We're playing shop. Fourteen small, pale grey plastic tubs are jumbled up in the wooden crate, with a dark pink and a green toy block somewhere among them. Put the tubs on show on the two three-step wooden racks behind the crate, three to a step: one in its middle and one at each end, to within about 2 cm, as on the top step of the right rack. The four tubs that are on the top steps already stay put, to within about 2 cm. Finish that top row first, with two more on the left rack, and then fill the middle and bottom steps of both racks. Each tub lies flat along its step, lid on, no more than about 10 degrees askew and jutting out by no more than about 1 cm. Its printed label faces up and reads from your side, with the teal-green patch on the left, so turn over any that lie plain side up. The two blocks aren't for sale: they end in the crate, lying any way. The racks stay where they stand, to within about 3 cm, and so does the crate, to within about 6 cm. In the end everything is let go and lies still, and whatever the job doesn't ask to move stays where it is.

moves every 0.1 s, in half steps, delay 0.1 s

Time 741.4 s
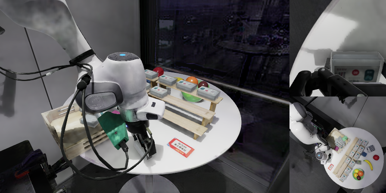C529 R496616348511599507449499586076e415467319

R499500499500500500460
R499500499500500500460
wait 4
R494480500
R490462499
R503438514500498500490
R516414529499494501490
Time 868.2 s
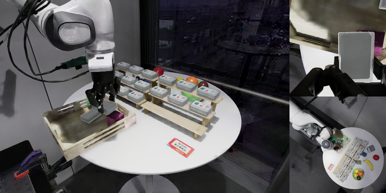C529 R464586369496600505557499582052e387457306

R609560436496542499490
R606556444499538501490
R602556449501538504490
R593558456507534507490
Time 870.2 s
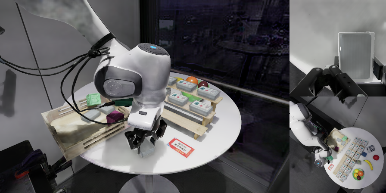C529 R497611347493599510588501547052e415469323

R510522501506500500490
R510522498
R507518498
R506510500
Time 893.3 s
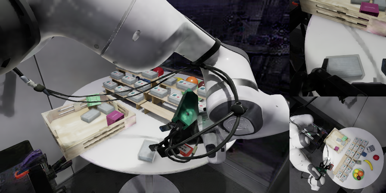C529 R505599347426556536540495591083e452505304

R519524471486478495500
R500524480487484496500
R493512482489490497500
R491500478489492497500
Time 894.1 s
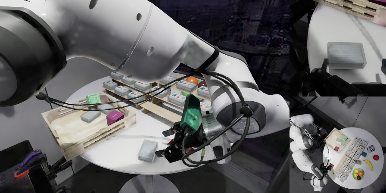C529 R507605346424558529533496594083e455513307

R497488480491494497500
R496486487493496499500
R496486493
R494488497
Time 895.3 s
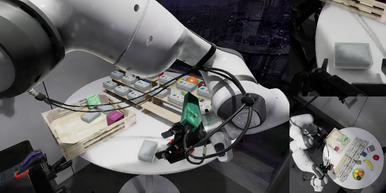C529 R507603343424560523529500596083e455511308

R504498501
hold
hold
hold
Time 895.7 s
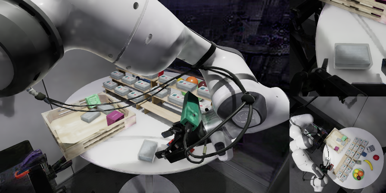C529 R507603343424561523529500596083e454510308

R501502501
R503504503
R501502504
R501502504
R501502504
R492510509
R483516514501504499500
R476520516
R473516516
R476506513
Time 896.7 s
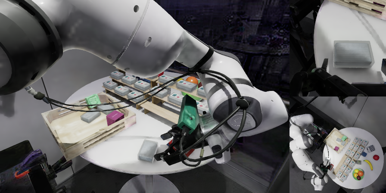C529 R505607344425561524530500595083e454509308

R480500512
R487496510
R490494510
R493494510
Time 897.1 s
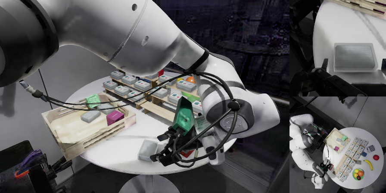C529 R503608344425561524531501595083e453507308

R495496511
R496496510
R496498510
R496498510
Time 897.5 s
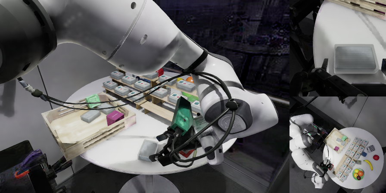C529 R502608344425561524531501595083e453507308

R496498510
R496496513
R496496513
R496496513
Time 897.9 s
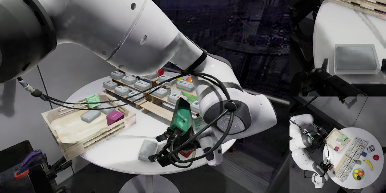C529 R502609344425561524531501595083e453506308

R496496513
R496496510
R496496510
R495496511
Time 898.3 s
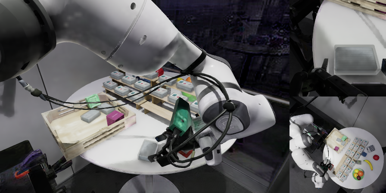C529 R501609344425561524531501595083e453506308

R495498511
R495498511
R495498511
R493502513
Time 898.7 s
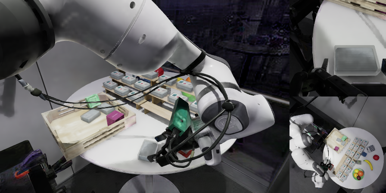C529 R501609345425561524531501595083e452506308

R490504513
R485508516
R478514517
R472518517
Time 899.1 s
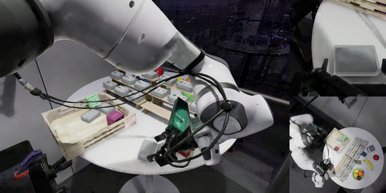C529 R500609345425562525532501595083e452505308

R466524518
R465528516
R463530512
R470528508
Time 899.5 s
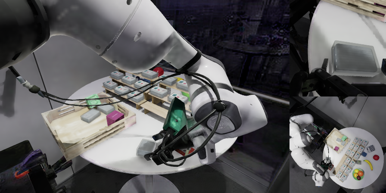C529 R498610347426562526532499595083e451503308

R475526503
R479524502
R483522500
R484520499
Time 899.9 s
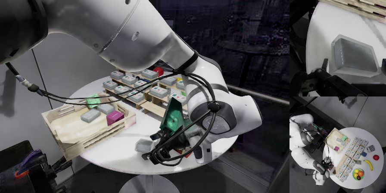C529 R496611348425561526532499595083e451502309

R489520497
R494514497
R501504499
R509496503
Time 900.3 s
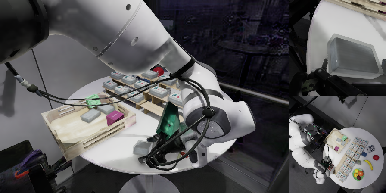C529 R494614347425561525531500595083e451502309

R511492505
R513492507
R511492505
R507492504
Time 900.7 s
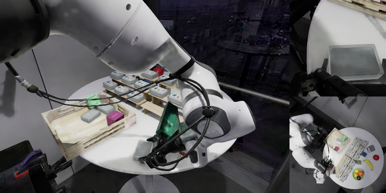C529 R494614348425561525531499595083e451502309

R504496501
hold
hold
R496498499
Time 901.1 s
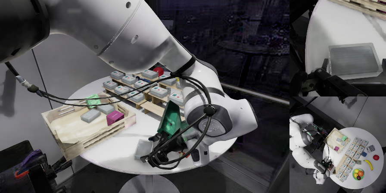C529 R495613348426562525531499595083e451502309

R497498500
hold
hold
hold
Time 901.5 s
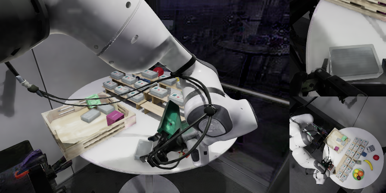C529 R495613348425561525531499595083e451502309

hold
hold
R500504500499500501460
R500504500499500501460
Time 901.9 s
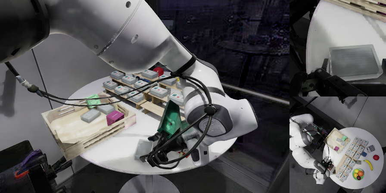C529 R495613348425561525531499595083e451502309

R500504500499500501460
R500504500500500500460
R501504501500500500460
R501504501500500500460
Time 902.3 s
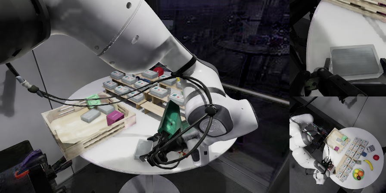C529 R495613348425561525531499595078e451502309

R501504501
R501504501
R501504501
R501504501
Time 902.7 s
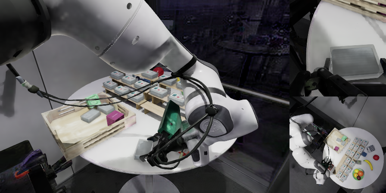C529 R495613348424560525531499595078e450501310

R501494501499502496490
R501486501498502493490
R501482501491502475490
R503478500486502456490
R501472499476500433490
R493468493467498416490
R483462483453492410490
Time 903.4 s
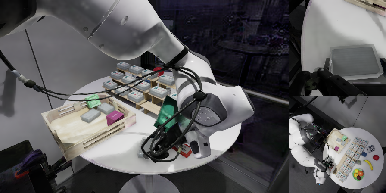C529 R499612350437574523532498595078e445494312

R470456477442488411490
R461448471434486431490
R461444471431484448490
R467444477451488453490
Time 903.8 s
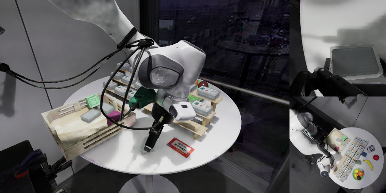C529 R499608350470595496529513595077e427476319

R483450481475492448490
R488468480500492436490
R481480473516492429490
R470486471520492430490
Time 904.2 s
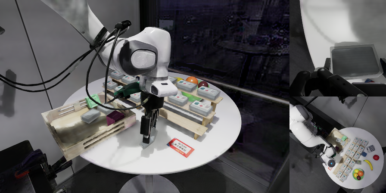C529 R502605352497598482530518594077e417470322

R456490474520492436490
R450490483517492450490
R452488492515492462490
R459486499512494473490
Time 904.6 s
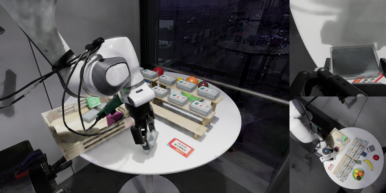C529 R501607349532594490530500595077e411465318

R466484503511494477490
R469484503510496481490
R468490505507496484490
R470494505507496487490
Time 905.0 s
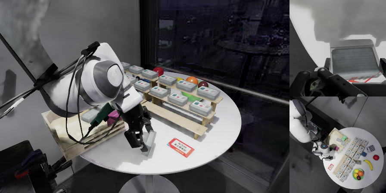C529 R501606349542591492529495596077e410465319

R473496508505496489490
R478496509505494489490
R480500509504494490490
R480506509504496493490
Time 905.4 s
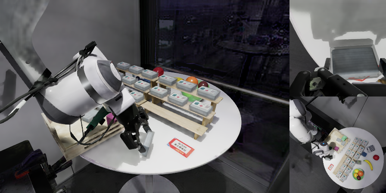C529 R500606348549587493528492596077e409465319

R482512507503496497490
R483516506
R483520503
R483516503
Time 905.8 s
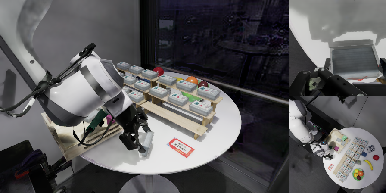C529 R500608349551586493528491596077e410465321

R482510505
R480504506
R479500507504496501490
R477500506504496501490
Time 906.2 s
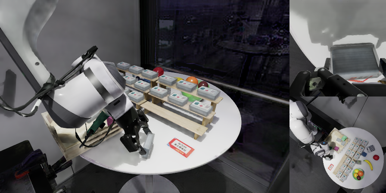C529 R500609349551586493528491596077e411466322

R476500505504496501490
R479500505
R482498502
R484498499
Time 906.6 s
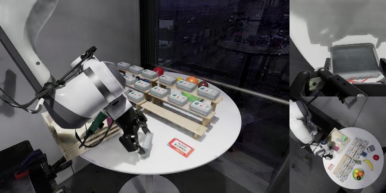C529 R499610350551586495527490596077e411466322

R487498496
R489496497
R490496496
R490496496
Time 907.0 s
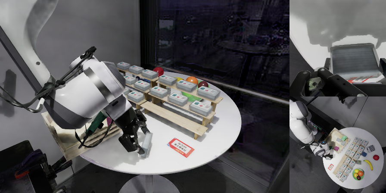C529 R499610350551586495526490596077e411466322

R490496496
R493498496
R497498497
hold
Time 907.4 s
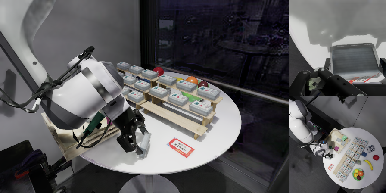C529 R497609349550586495527490596077e411466321

R506498500
R506498500
R506498500
R506498500
R506498500
R506498500
R506498500
R506498500499500499514
R506498500499500499506
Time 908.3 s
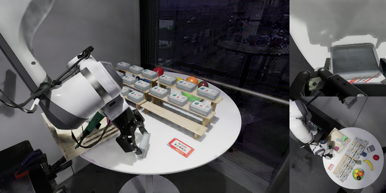C529 R497610349550587495527490596077e410466321

R506498500499500499506
R506498500
R507498501
R506498503
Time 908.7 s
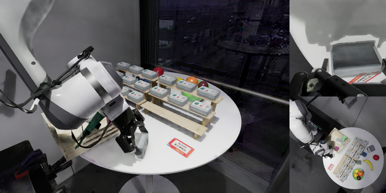C529 R497609349550586495527490596083e410466321

R504498501
hold
hold
hold
